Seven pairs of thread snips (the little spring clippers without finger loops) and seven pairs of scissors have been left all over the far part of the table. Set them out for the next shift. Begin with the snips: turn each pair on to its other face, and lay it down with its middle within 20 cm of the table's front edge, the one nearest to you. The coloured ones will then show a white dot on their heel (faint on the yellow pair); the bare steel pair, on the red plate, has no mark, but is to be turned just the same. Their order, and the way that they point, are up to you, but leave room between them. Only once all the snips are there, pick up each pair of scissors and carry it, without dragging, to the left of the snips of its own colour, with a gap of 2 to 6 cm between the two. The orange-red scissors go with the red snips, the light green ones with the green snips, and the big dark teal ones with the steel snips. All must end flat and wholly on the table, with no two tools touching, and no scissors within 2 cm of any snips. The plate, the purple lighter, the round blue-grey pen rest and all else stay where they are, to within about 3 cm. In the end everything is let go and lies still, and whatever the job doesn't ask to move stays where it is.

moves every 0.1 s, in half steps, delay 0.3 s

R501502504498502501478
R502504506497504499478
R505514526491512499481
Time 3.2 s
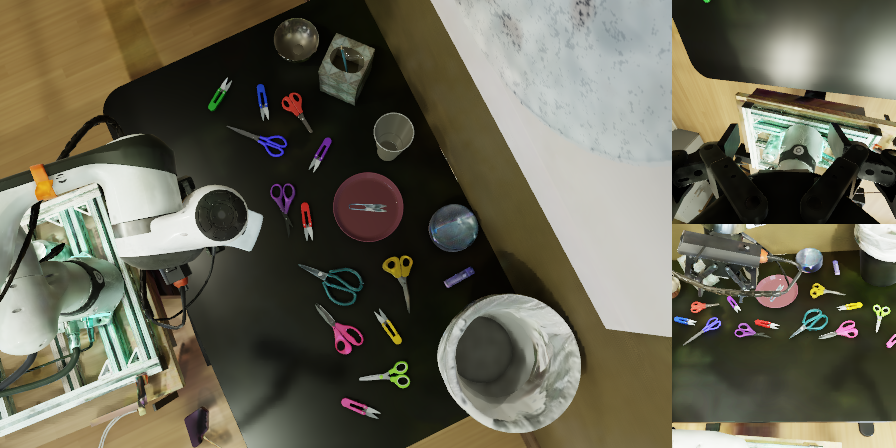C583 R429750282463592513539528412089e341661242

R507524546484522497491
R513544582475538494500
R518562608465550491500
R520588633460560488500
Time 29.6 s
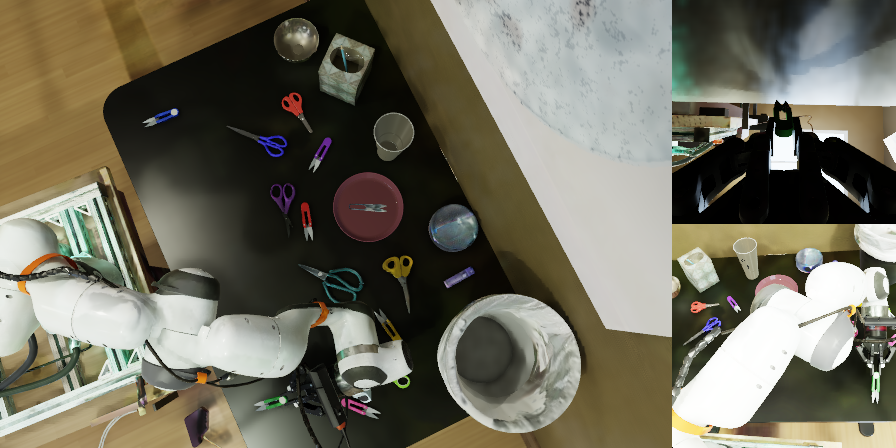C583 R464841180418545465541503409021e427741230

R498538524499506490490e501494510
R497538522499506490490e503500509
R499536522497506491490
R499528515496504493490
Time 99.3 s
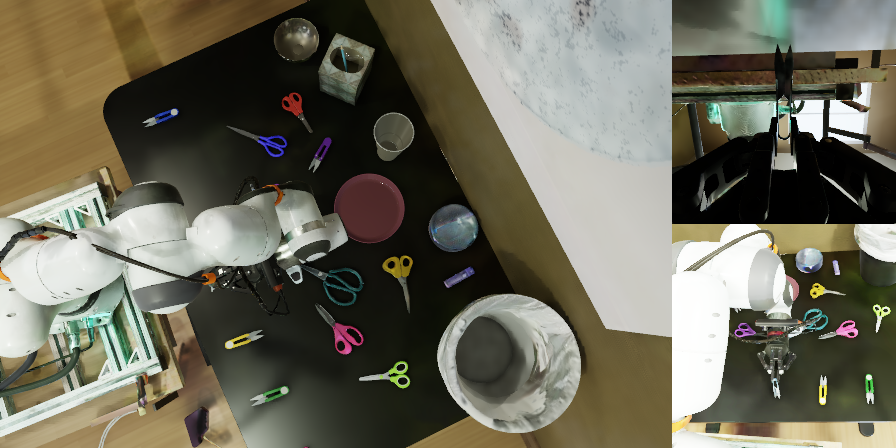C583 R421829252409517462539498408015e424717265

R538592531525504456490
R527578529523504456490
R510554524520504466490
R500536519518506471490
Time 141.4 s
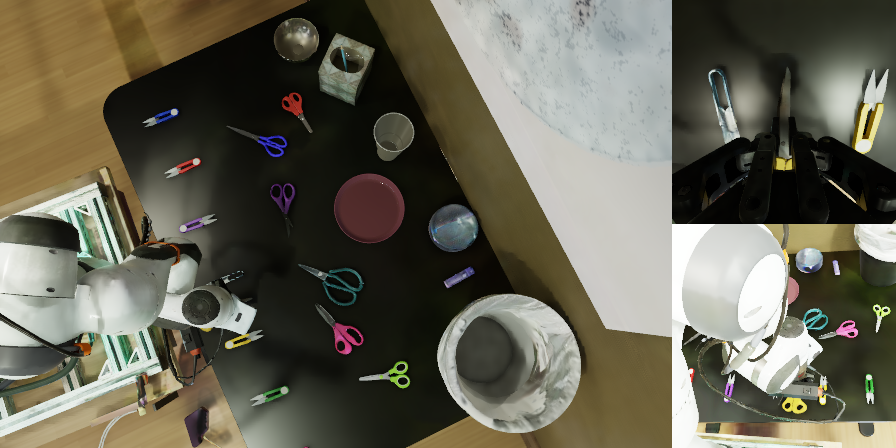C583 R428844239495600500534501406012e396676245

R563518504501496489490
R565516503502496489490
R566514503502496489490
R566510503503496490490
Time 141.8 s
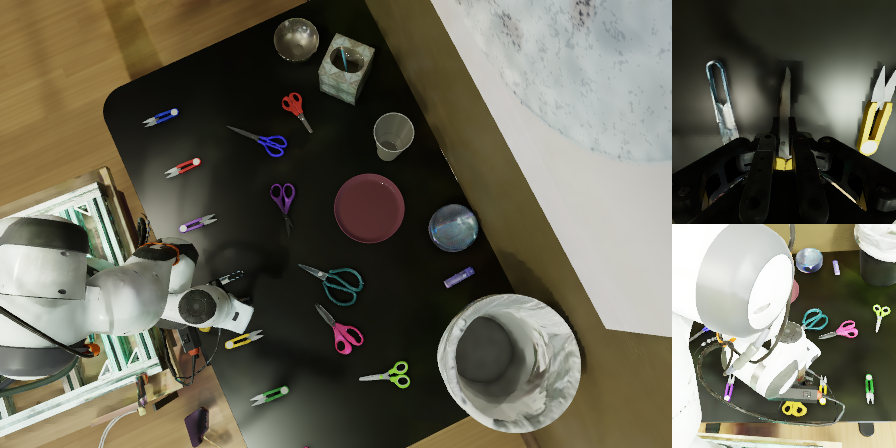C583 R426847238495600499536501407012e398678245

R566506503503496490490
R566504503502498489490
R566502503501498489490
R564502501501498489490
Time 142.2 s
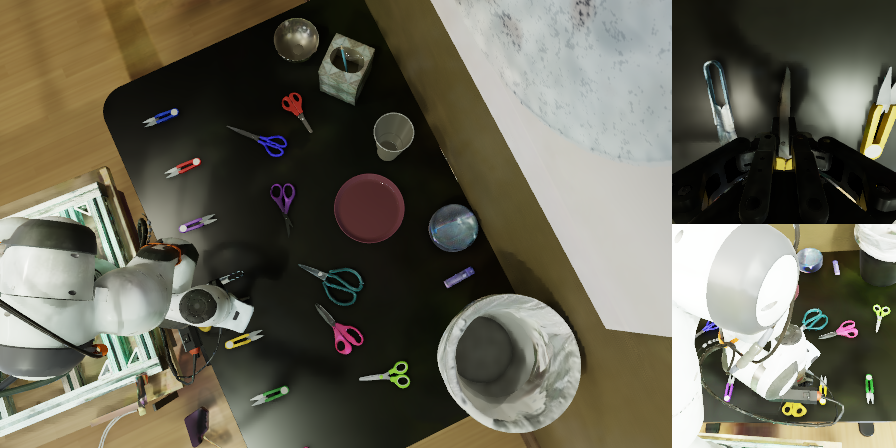C583 R426848239495600499536501407012e400679244

R558502501501498491490
R540502501502500493490
R522502501
R507502502
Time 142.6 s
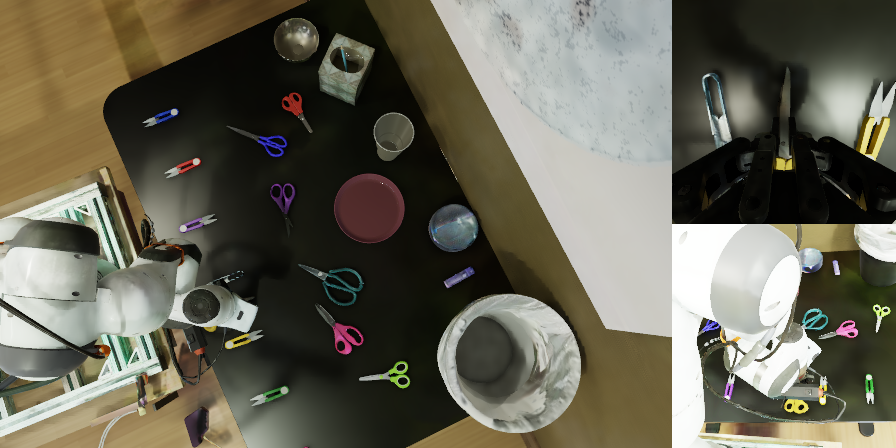C583 R430848239498600499538500407012e401680244

hold
R498498505
R497496503
R498496501
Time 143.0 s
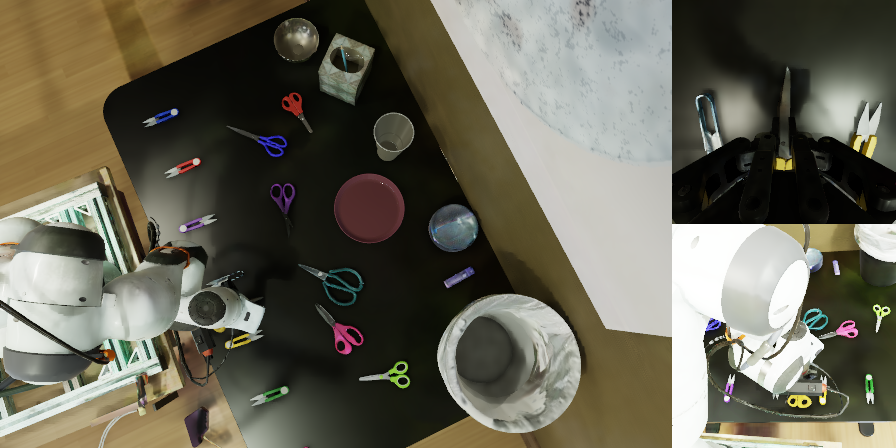C583 R435849238500600500538500408012e402681243

R498496501
R498496501
R498496501
R498496501
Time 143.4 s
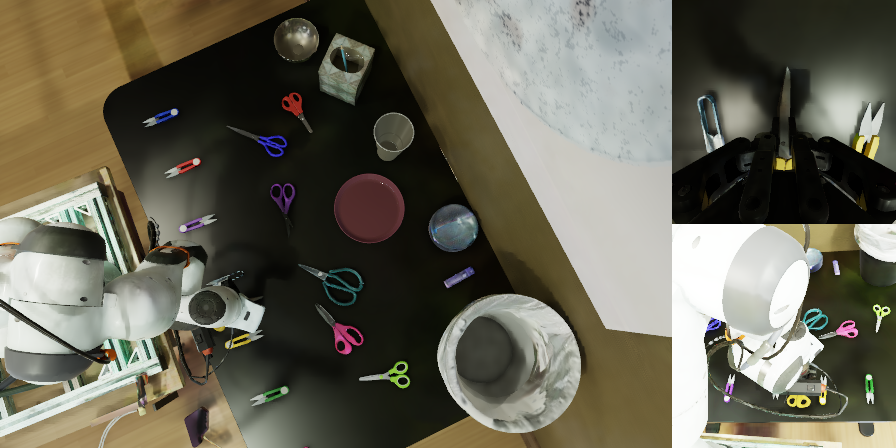C583 R435849239500600500537500407012e402681243

R498496501
R498496501
R498496501
R498496501
R498496501
R498496501
R498496501
R497496499
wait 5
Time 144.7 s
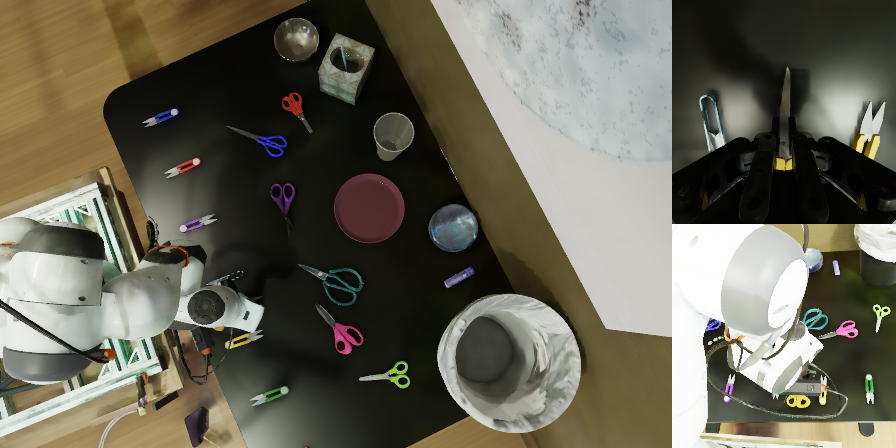C583 R434849239500600500538500407012e402681243

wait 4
R501502502501500502516
R500500500501500502516
R500500500501500502516
R500500500501500502506
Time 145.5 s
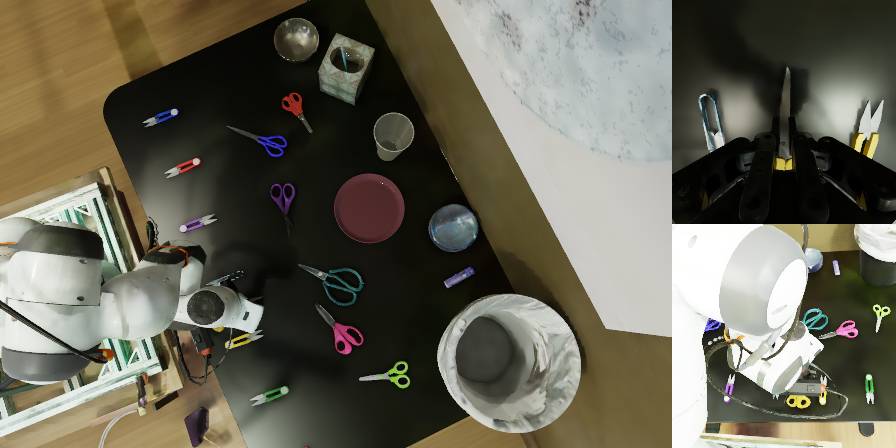C583 R434849239500600500537500407012e401681243

R500494500
R500488500
R500468500
R498450501
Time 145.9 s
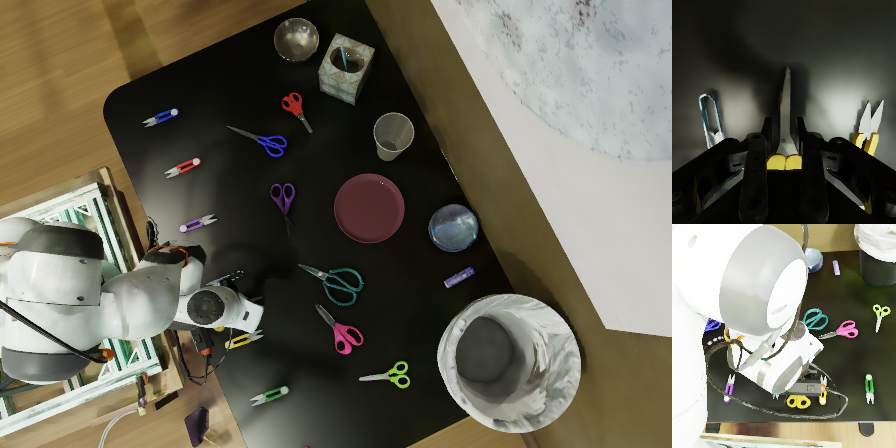C583 R434849239501600500537500407028e401680243

R504434499501504502500
R509422497501508502500
R535422492501524502500
R561428488501538502500
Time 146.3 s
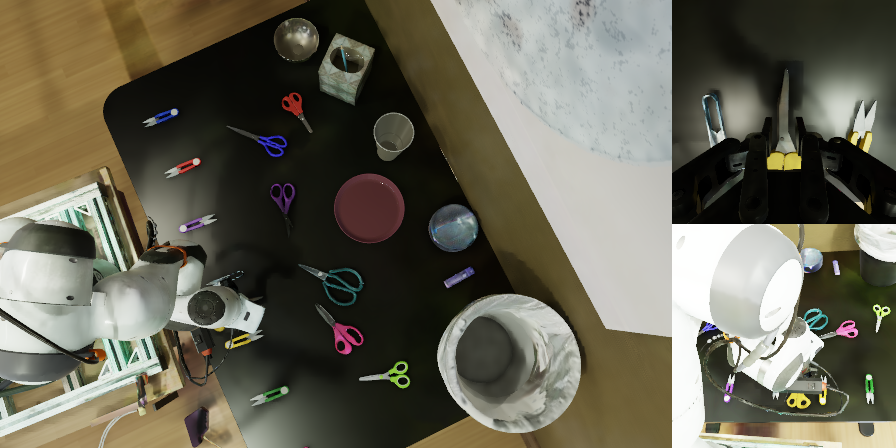C583 R435845239500600500537500407028e398678243

R601450480501558502523
R637472474501574502523
R666494471501588502520
R681510468501594504511
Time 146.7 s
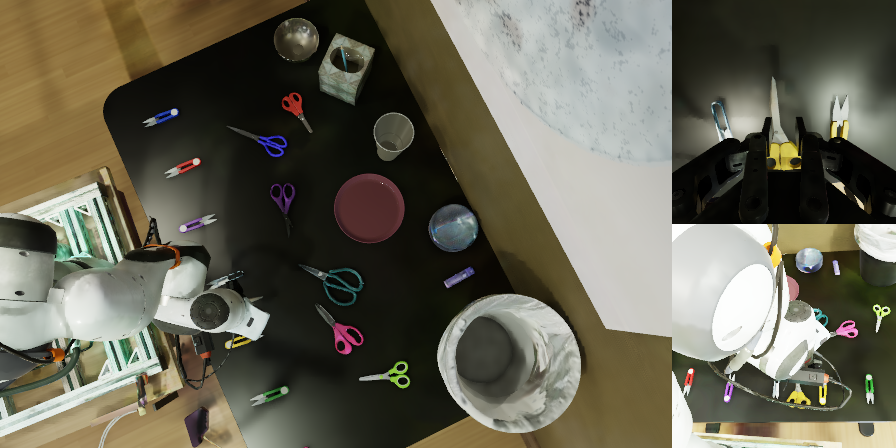C583 R441835237501600500525500403029e389672245

R685532466501596504500
R686548464502596506500
R668568466502586506500
R652584469502576506500
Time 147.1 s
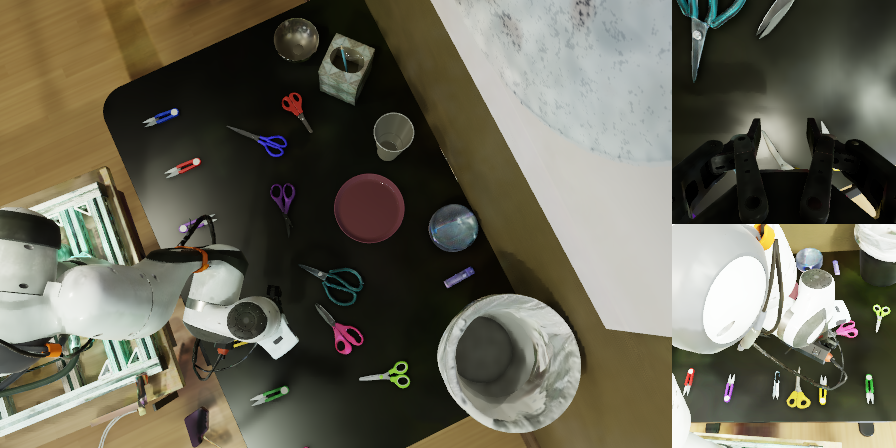C583 R463827232502600499482500402051e391673247

R613594478502556506500
R582596487502540506500
R549590496502524506500
R529578499504514505500
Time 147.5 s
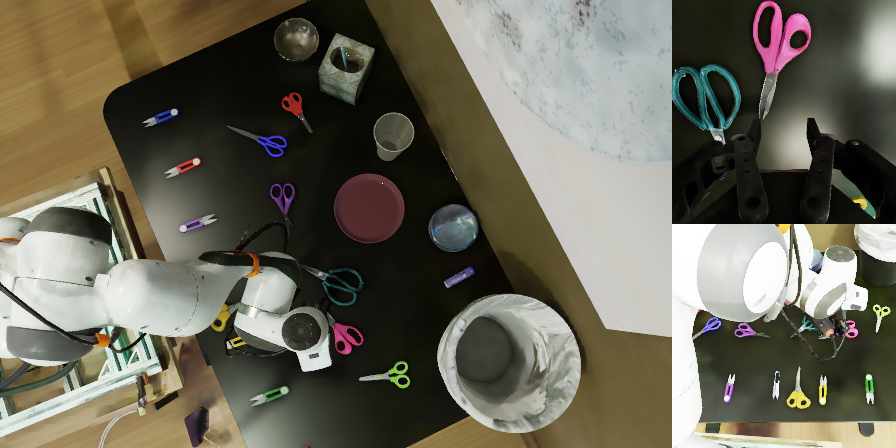C583 R486830227502600499443500418051e404683249

R518564502503508503500
R511554502505504502500e533544510
R508550506
R508552504
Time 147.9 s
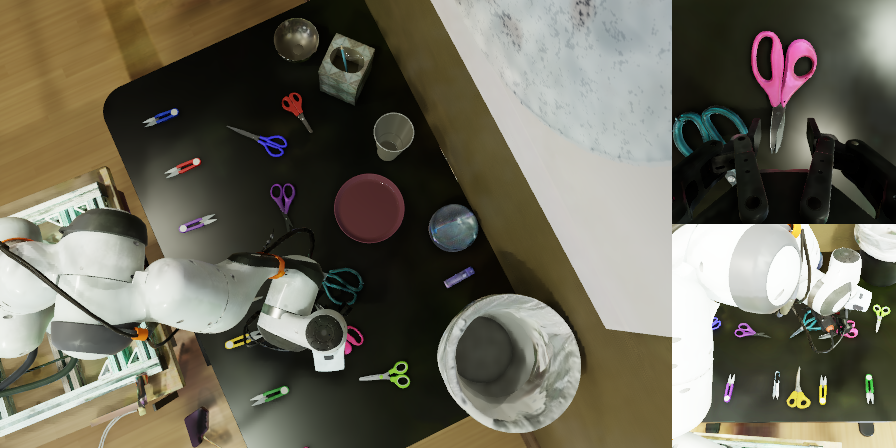C583 R493839225501600498434499425051e412692250

R505554502
R506554500
R506552500
R508548499
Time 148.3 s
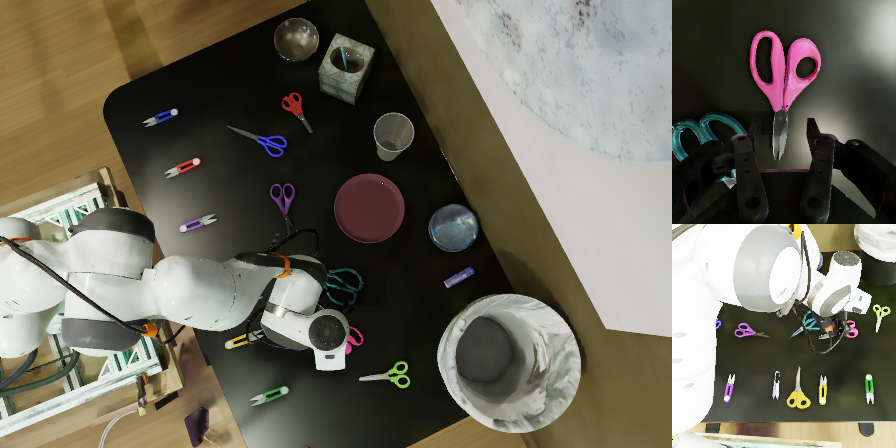C583 R494842226500600499431499427051e414695251

R508542499
R508538499
R507534502
R507532502
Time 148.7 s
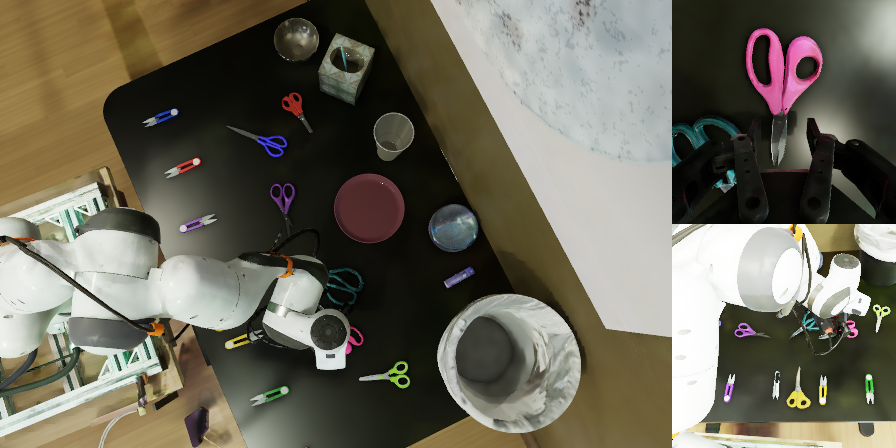C583 R494845226499600499431499427051e416697251

R506530500
R506522500
R504512501
R503502501
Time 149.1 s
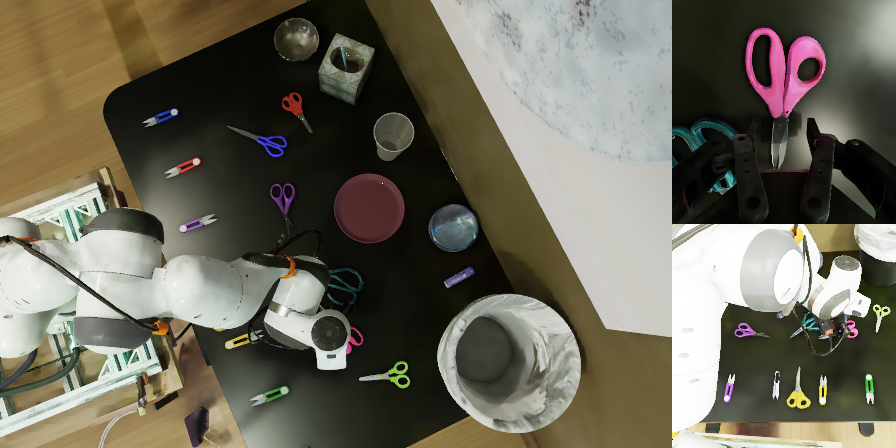C583 R494847226499600500432499427051e417698251

R503496501
R501494502
R498494501
R496494501
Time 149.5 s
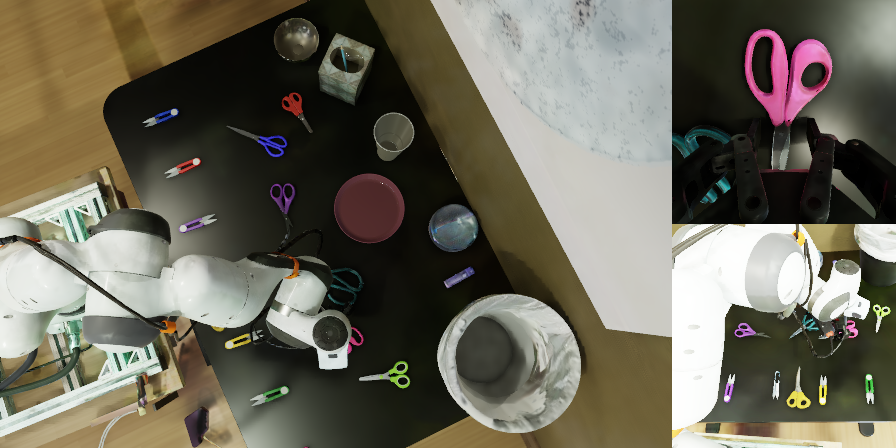C583 R495850226500600500433500426051e418701251

R496496499
R496496499
R496494501
R496494501
R496494501
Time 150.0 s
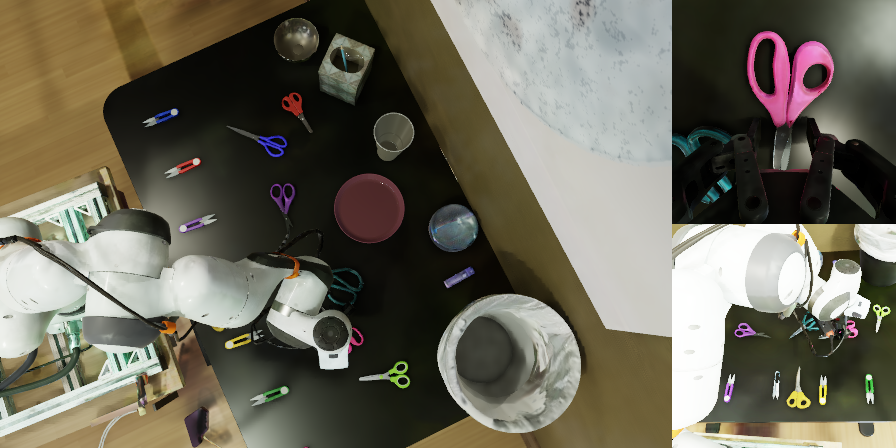C583 R495850226500600500432500426051e418701251

R496494501
R496496501
R494496502
R494498500
R492500501
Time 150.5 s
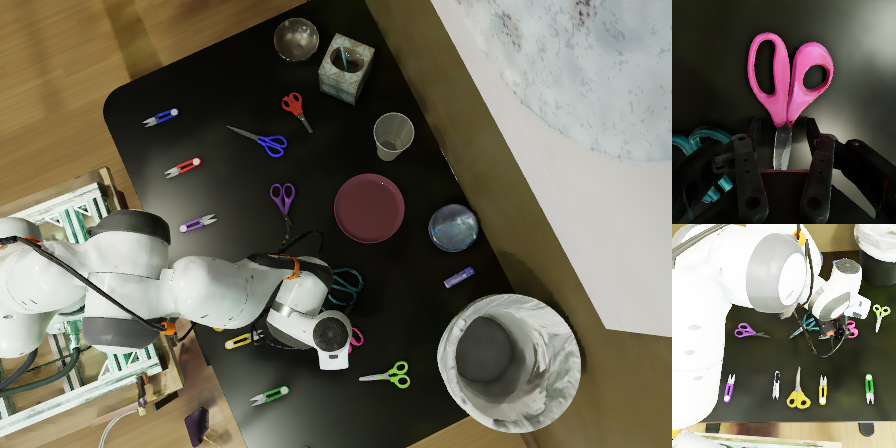C583 R495850226500600500432500426051e418701251

R494500500
R496500501
hold
hold
